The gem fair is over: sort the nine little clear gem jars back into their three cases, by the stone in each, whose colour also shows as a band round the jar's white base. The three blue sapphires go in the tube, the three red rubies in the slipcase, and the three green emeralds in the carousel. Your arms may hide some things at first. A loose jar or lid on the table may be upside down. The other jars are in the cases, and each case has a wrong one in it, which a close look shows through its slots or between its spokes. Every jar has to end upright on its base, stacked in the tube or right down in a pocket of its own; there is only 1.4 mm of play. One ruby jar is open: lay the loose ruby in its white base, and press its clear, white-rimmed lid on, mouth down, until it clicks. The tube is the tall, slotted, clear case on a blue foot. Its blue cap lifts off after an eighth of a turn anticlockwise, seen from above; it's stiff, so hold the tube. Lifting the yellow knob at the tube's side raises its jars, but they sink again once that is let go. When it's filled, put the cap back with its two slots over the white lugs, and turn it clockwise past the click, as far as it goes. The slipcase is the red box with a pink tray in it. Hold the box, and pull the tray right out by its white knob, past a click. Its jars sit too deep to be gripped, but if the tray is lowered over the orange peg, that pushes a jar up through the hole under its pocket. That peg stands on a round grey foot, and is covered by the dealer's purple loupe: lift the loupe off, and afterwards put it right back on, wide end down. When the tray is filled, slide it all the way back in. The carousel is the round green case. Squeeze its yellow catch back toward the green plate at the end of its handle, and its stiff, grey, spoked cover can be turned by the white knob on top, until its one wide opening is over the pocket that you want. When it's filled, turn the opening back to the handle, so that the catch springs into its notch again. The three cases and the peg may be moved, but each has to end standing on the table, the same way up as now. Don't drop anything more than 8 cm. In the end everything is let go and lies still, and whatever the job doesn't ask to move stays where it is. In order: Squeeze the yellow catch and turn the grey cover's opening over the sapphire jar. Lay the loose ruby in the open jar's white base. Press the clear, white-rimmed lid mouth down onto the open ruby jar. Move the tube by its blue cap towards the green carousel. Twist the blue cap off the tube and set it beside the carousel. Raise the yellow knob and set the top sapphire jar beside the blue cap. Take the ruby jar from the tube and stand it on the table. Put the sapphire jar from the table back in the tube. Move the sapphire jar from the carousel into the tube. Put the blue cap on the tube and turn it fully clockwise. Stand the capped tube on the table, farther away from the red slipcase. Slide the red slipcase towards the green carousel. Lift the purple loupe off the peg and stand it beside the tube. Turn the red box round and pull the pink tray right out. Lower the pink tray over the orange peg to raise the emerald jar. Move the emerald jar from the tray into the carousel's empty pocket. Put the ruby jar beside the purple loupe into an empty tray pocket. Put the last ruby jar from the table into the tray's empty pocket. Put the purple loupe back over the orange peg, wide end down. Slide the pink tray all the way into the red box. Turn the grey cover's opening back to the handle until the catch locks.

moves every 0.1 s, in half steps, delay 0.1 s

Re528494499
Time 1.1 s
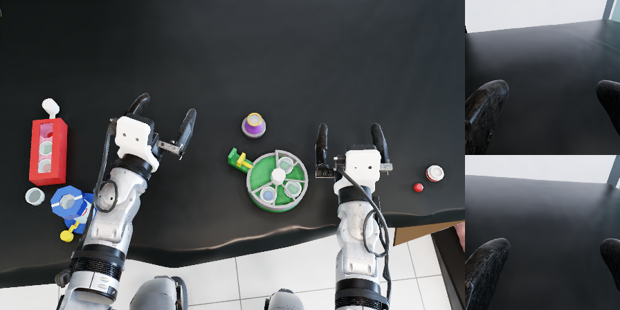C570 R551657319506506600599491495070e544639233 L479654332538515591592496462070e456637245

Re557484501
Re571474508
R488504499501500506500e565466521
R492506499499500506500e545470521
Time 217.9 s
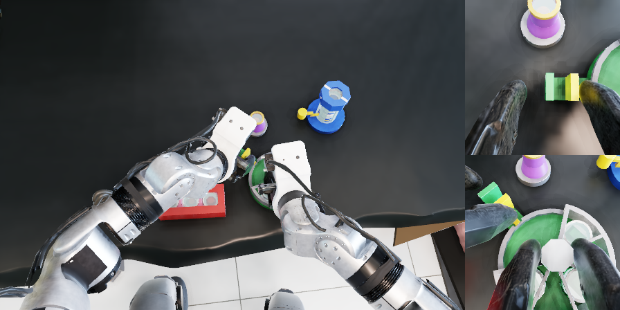C570 R522665304492569571599498513022e560628244 L507673317535582545580499440043e459624266

R496500496 L504498500
R496500498 L506496499
R496500498 L504496500
L504498500
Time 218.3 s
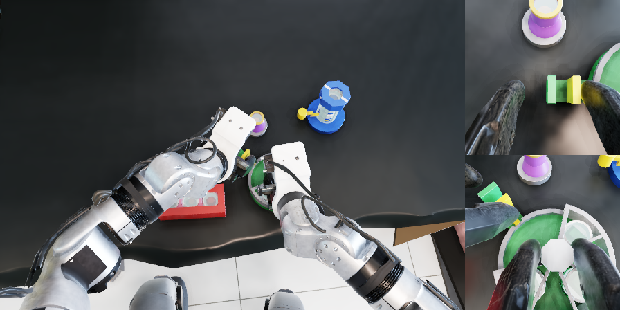C570 R522665303491570571599499513022e560628243 L507673316535582545580498441044e459624266

L504498500
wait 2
R498500498500500500519
R498500498500500500519
R500500502500500500515
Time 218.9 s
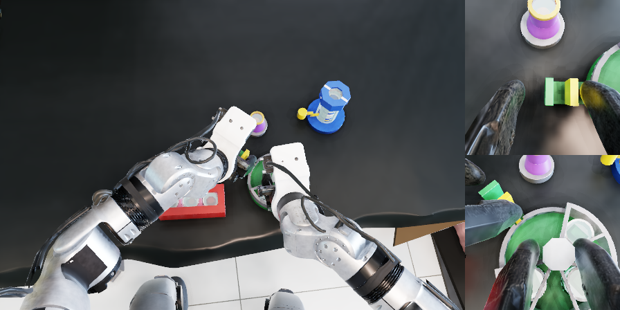C570 R521666302490571570599500514038e560628243 L508673316536582545580498440044e459624266

R505496505
R505496505
R507496505
R505496505
R505472495 L495474495
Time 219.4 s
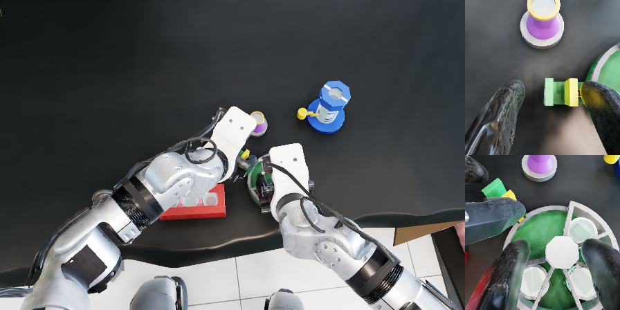C570 R521666303490570570599499514039e560628243 L508673316536582545580498440044e458623266

R504446485 L491450489
R511424487 L483430496
R517420494 L478428505
R528420499 L473424513
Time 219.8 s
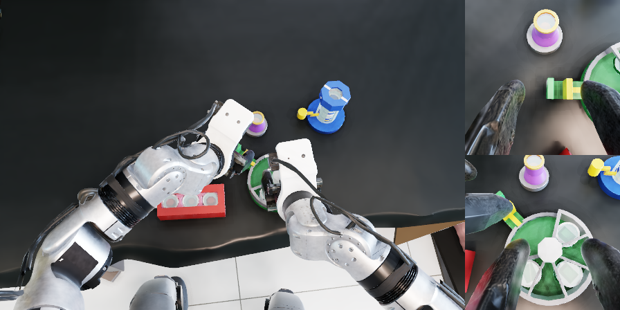C570 R525655302492570571599499513039e563624244 L505662317535582546580499440044e455621268

R528422499 L474422515
R516450498 L481452508
R504478498 L490480501
R500496498 L498496498
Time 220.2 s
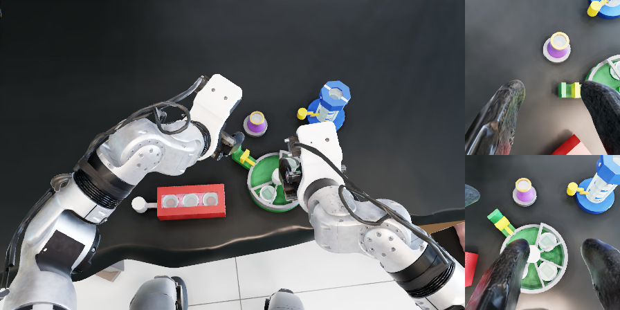C570 R528645302490570570599500514039e567619245 L502653319536582545580498440044e453617270

L496496500
L496496502
hold
hold
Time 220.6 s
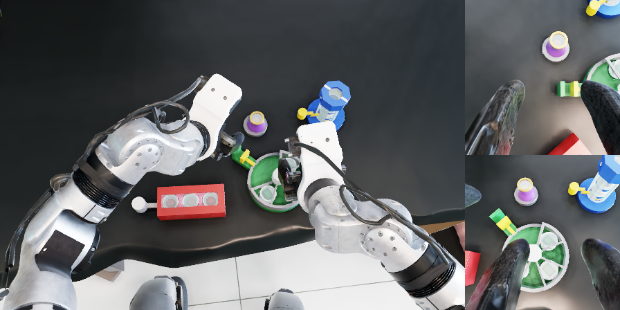C570 R528645302490570570599500514039e567619245 L502653319536582545580498440044e453617270

hold
hold
hold
hold
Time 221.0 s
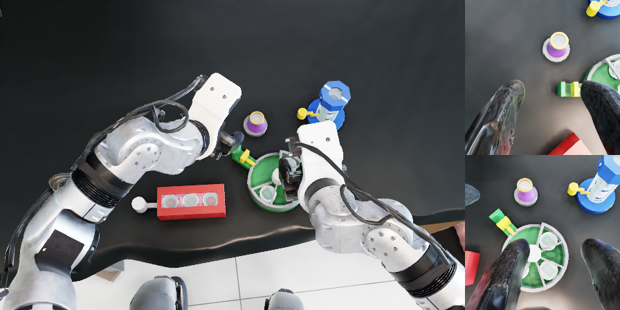C570 R528645302490570571599500514039e567619245 L502652319536582545580498440044e453617270

hold
hold
hold
hold
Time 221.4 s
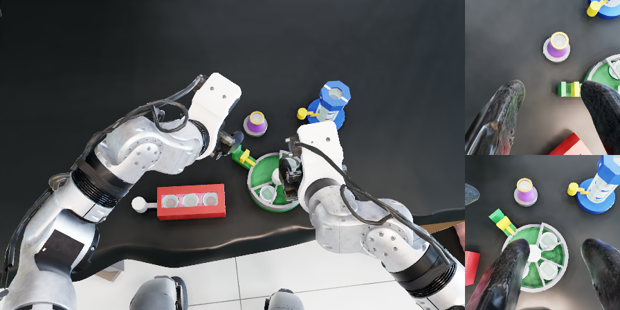C570 R528645302490570571599500514039e567619245 L502653319536582545580498440044e453617270

hold
hold
hold
hold
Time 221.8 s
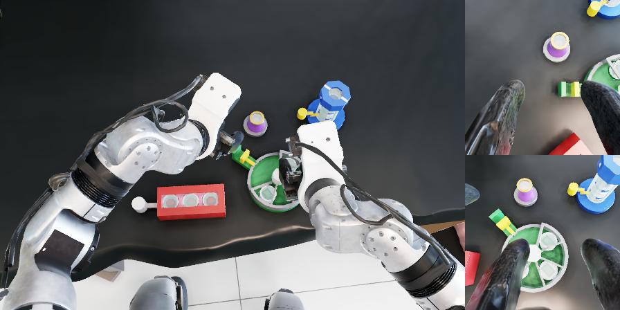C570 R528645302490570571599500514039e567619245 L502653319536582545580498440044e453617270

done
